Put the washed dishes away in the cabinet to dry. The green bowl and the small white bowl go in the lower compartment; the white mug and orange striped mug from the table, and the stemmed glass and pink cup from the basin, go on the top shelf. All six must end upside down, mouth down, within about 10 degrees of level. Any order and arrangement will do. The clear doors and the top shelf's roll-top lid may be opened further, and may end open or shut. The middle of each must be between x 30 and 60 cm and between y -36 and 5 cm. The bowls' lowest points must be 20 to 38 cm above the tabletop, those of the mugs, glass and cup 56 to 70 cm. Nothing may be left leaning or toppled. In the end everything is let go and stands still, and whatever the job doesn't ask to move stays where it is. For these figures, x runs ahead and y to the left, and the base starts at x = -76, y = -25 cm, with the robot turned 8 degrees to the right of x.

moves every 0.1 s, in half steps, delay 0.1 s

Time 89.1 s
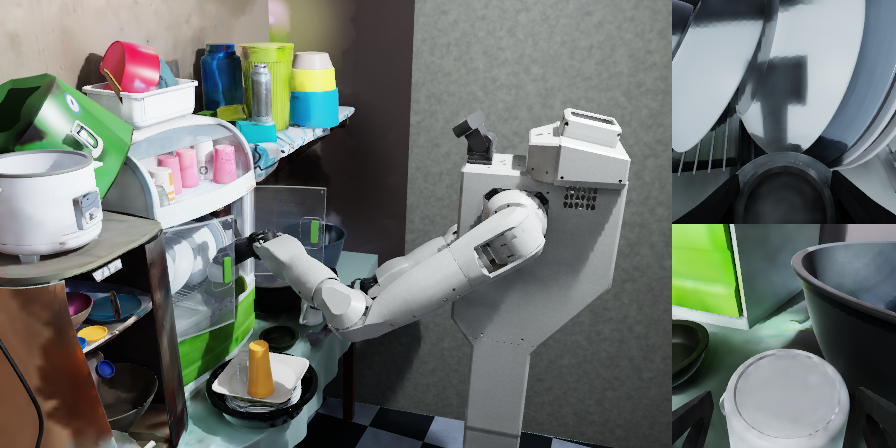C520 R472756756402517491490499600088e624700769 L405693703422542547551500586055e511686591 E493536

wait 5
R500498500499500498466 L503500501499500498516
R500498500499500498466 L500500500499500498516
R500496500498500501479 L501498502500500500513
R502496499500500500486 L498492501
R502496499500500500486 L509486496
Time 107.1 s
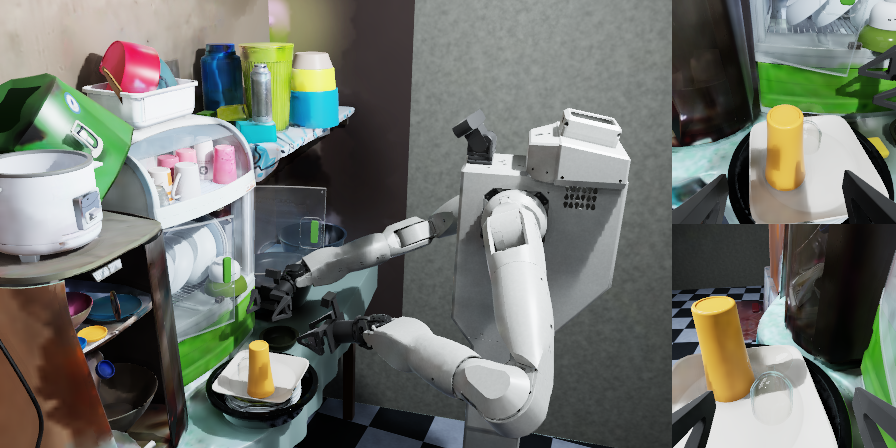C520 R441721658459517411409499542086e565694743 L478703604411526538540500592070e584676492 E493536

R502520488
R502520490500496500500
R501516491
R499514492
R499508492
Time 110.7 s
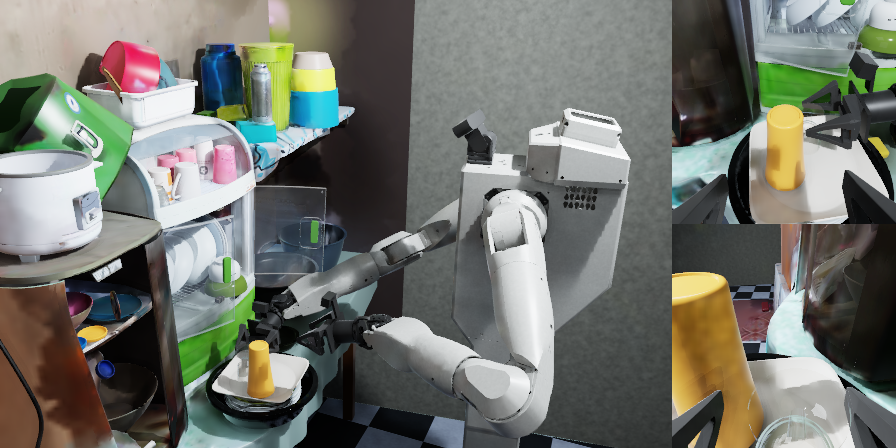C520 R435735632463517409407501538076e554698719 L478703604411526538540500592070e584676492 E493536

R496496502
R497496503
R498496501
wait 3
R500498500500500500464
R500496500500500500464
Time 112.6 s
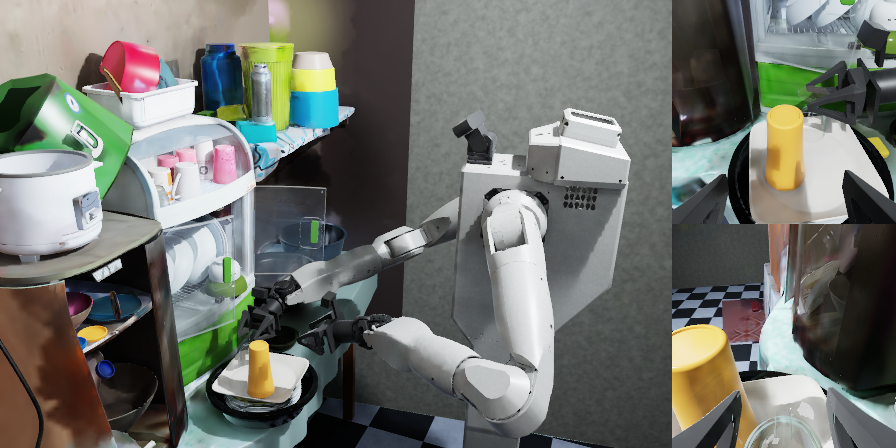C520 R434721634456518412411501545053e556696727 L478703604411526538540500592070e584676492 E493536

R494378528497526503490e524500538
R498382522497528503490
R504388516498528501490
R508386510497528499490
R508380508496530502490
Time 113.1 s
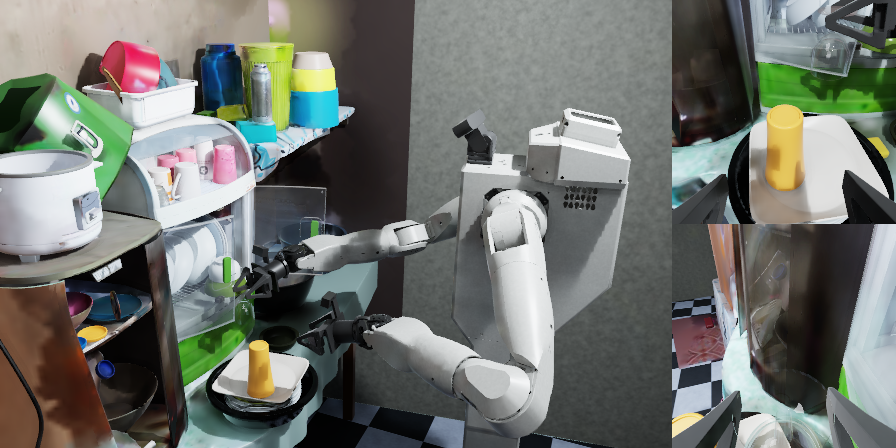C520 R431691642434517427426499567053e560695736 L478703604411526538540500592070e584676492 E493536

R505376507497532503490e500512480
R505376507497532503490e492514466
R506376500497532503490
R510384492496530502490
R507378495496530502490
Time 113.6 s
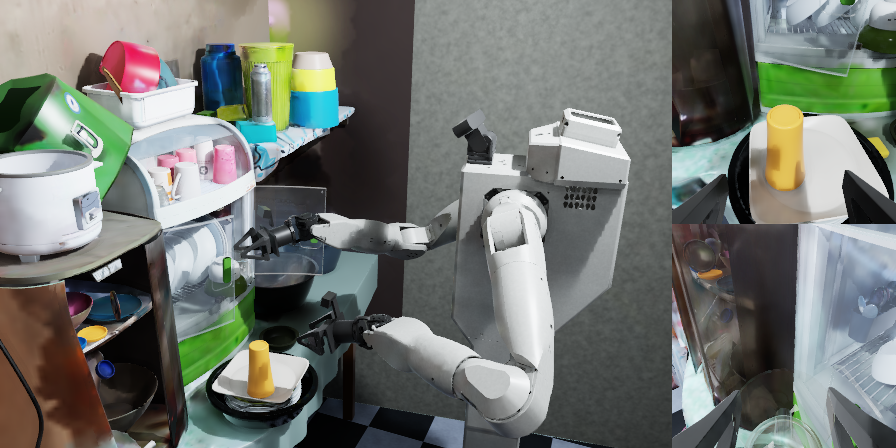C520 R430663647414516452451499587053e558696731 L478703604411526538540500592070e584676492 E493536

R503372501495532504490
R502368499498530505490
R505368496497528503490
R502368499497528503490
R499366503496526506490
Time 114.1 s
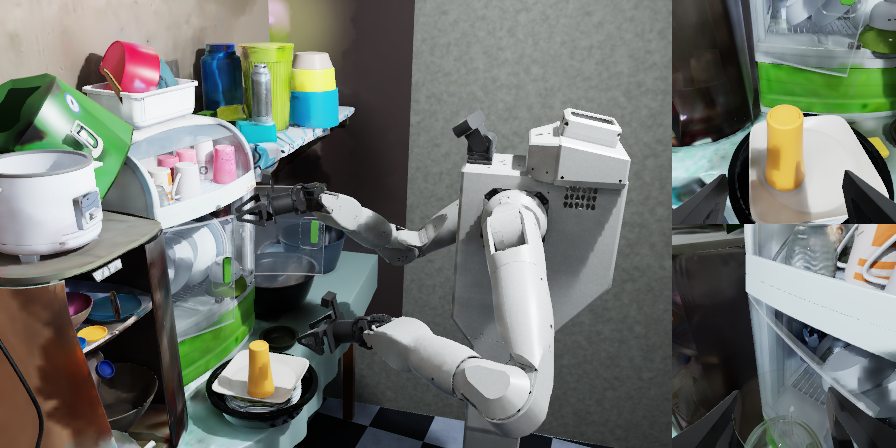C520 R430635651403516481480499598053e549692716 L478703604411526538540500592070e584676492 E493536

R494376507497522503490e447436455
R491382515497520503490e449428467
R483394522500518504490
R480406526499516503490
R479434511500510500490
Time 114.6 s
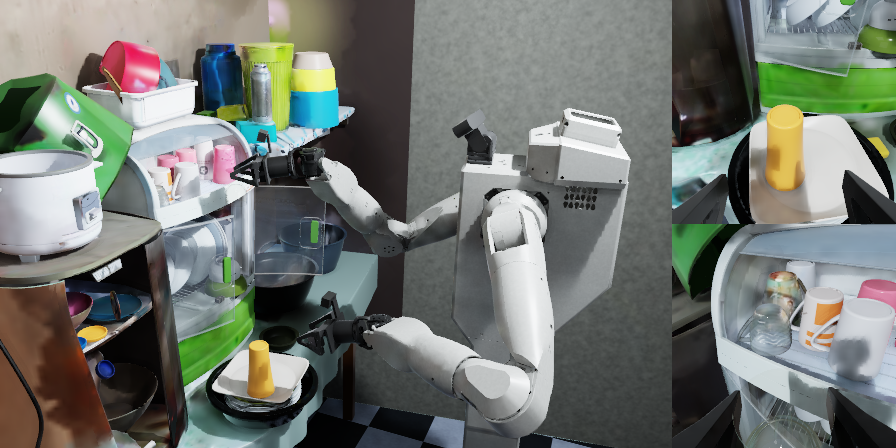C520 R427608656401513500500500600053e538680705 L478703604411526538540500592070e584676492 E493536

R478446500500506500490e473444498
R482464499e481454512
R488468503499502503490
R494482511
R497492508
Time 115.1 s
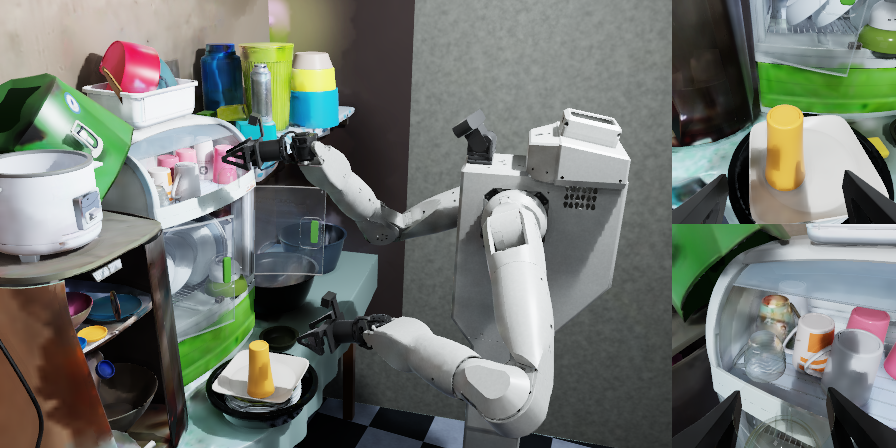C520 R423598655401513504504500600053e532670703 L478703604411526538540500592070e584676492 E493536

R499498503
R499496503
R499498503
hold
hold
R490496506501498502490
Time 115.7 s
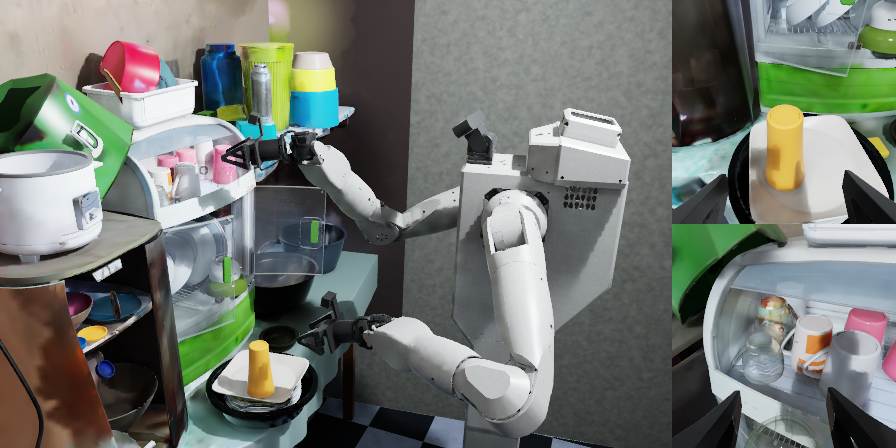C520 R423598656401513504504501600053e532669704 L478703604411526538540500592070e584676492 E493536

R481498512501496502490
R461504525502494499490
R445500529502490499490e495456556
R436496529501492502490e490446550
R433490532
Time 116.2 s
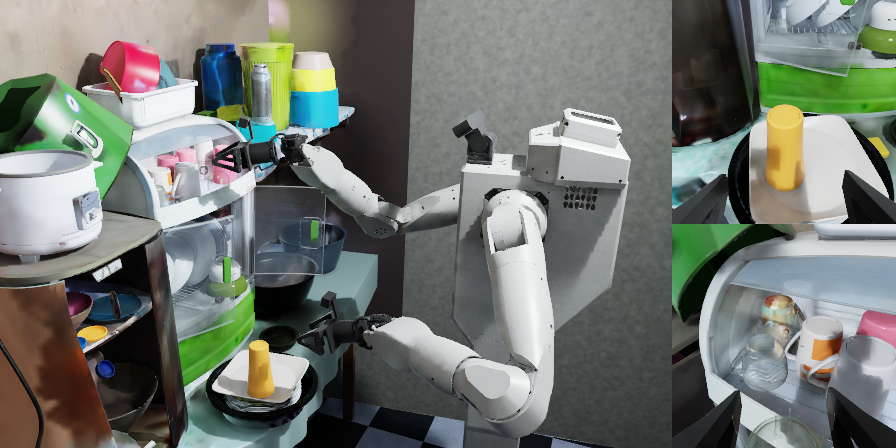C520 R414602658401513497497500600053e532666709 L478703604411526538540500592070e584676492 E493536

R432494519
R433498495
R437498485e482446488
R438494487e483442485
R451494497
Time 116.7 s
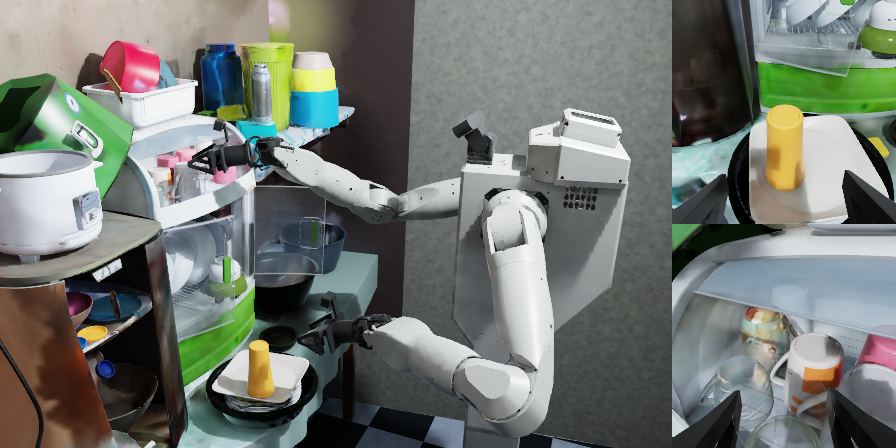C520 R397605661401513497497500600053e529656711 L478703604411526538540500592070e584676492 E493536

R462496503
R479516496
R490526491
R497518493
R496516495
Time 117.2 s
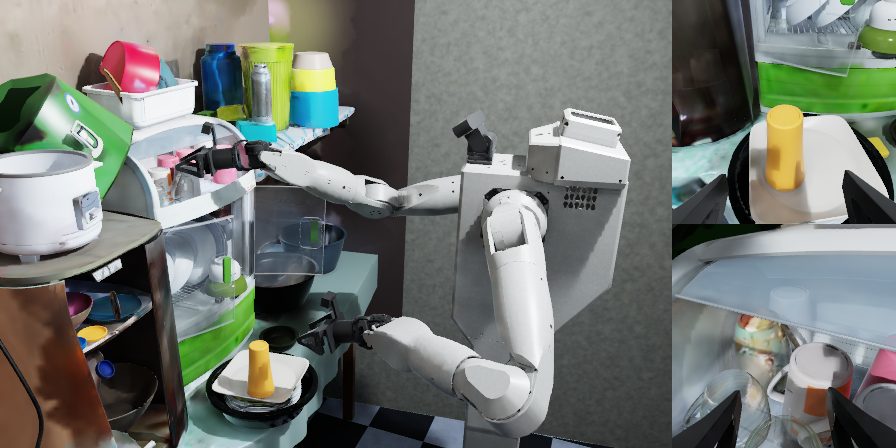C520 R390607662401512498498500600053e528652709 L478703604411526538540500592070e584676492 E493536

R496518495
R498514496
R499512498e502496510
R499510498e502494510
R500502500
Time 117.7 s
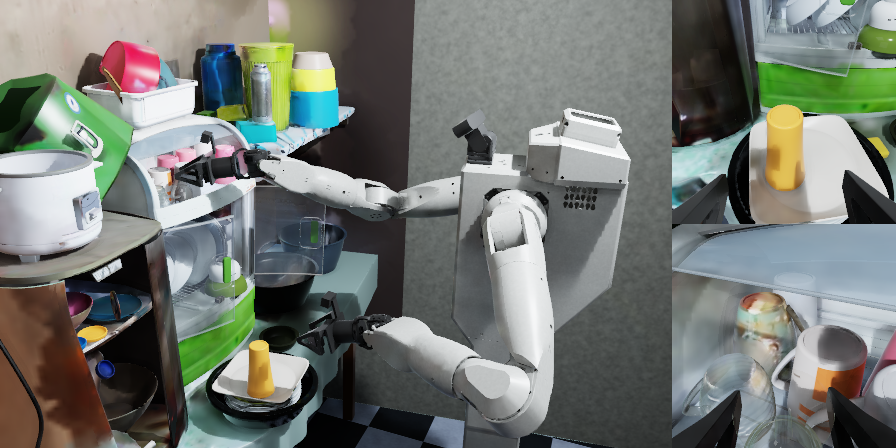C520 R389613660401513497497500600053e528654709 L478703604411526538540500592070e584676492 E493536

R500500504
R499504503
R500506500
R502504499
hold
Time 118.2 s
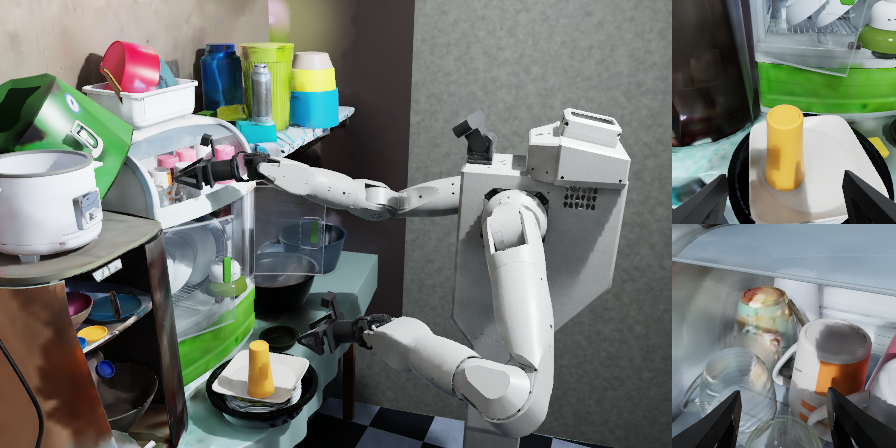C520 R389614660401512497497500600053e528654710 L478703604411526538540500592070e584676492 E493536

hold
hold
hold
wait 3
R500498500500498500519
R500496500500498500519
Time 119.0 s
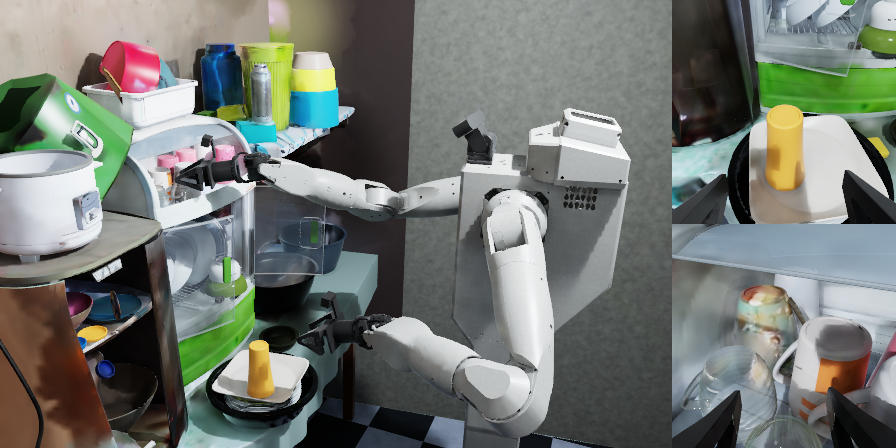C520 R389615660401512497497500600055e528654710 L478703604411526538540500592070e584676492 E493536

R498498501501500497515
hold
R511498506
R522498517
R545500514
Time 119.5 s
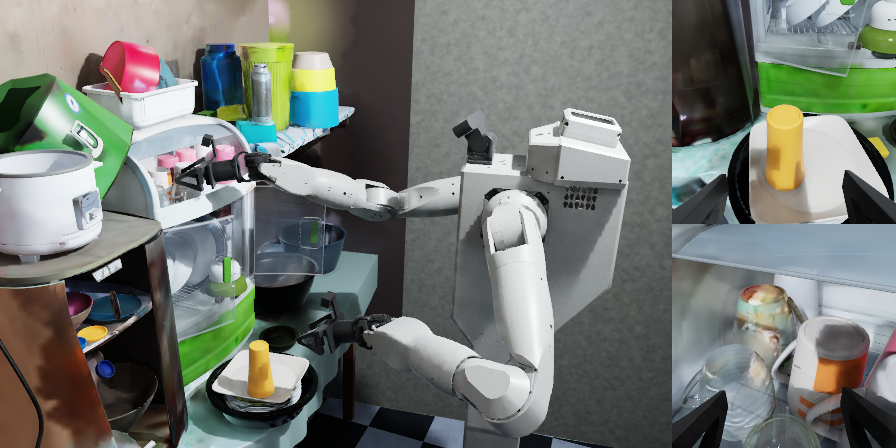C520 R391614660401512497496499600071e529655712 L478703604411526538540500592070e584676492 E493536

R558504515
R565512501
R566510488
R562506476
R557502470
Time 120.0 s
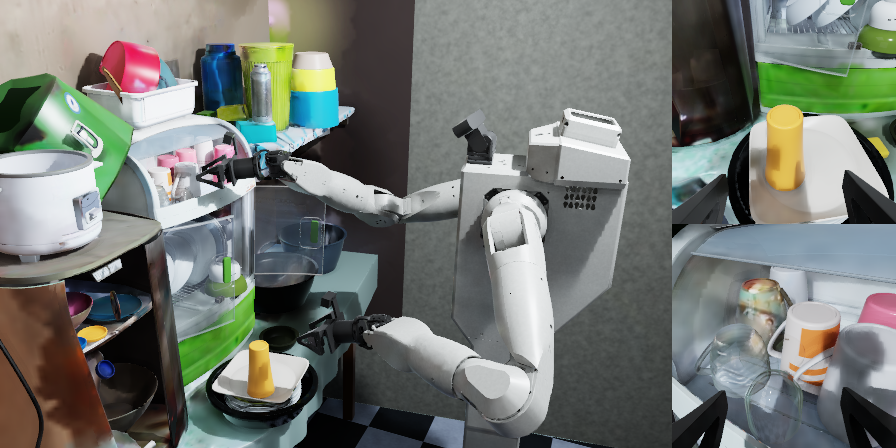C520 R405613662401512498498499600071e533663719 L478703604411526538540500592070e584676492 E493536

R533502480
R525500483
R527500487
R524500486
R520502485
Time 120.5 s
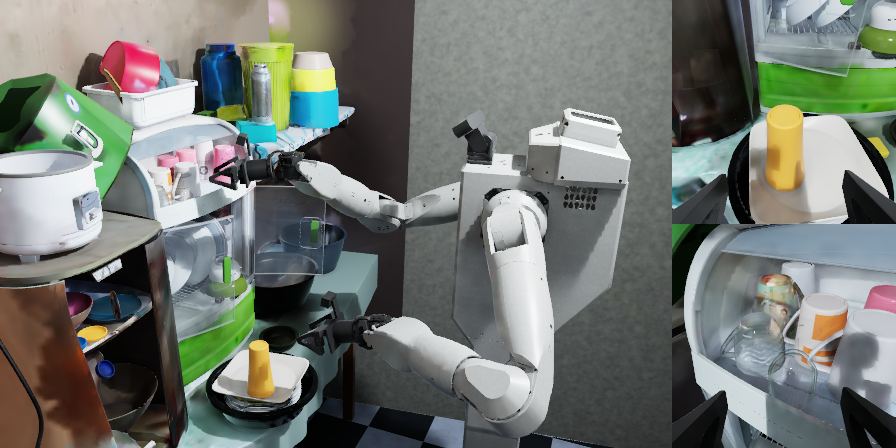C520 R414613657401512497497499600071e535667718 L478703604411526538540500592070e584676492 E493536

R519502488
R514502492
R513500490
R514500492
R512500493
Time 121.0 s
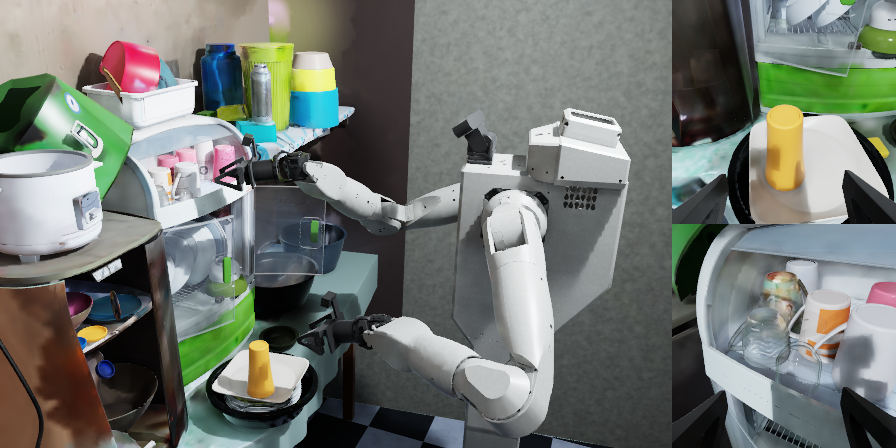C520 R418613656401512498498499600071e535669718 L478703604411526538540500592070e584676492 E493536

R513502490
R512502493
R511500491
R508500492
R505500496
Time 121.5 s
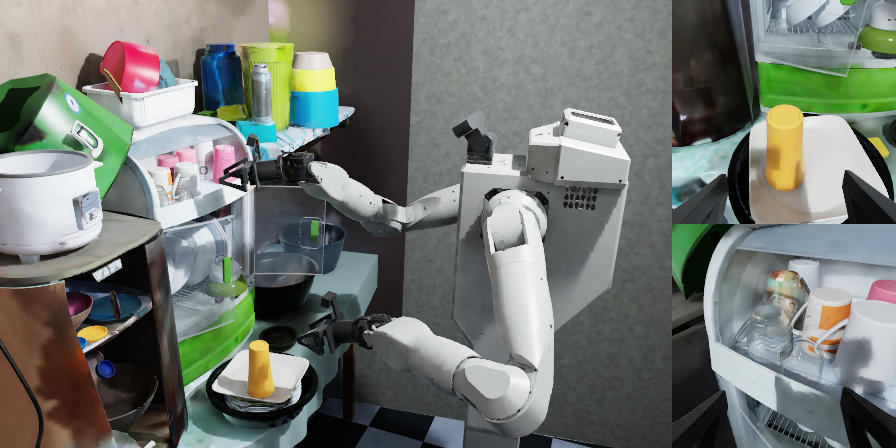C520 R421613655401512498497499600071e536670718 L478703604411526538540500592070e584676492 E493536

R501500497
hold
hold
hold
hold
hold
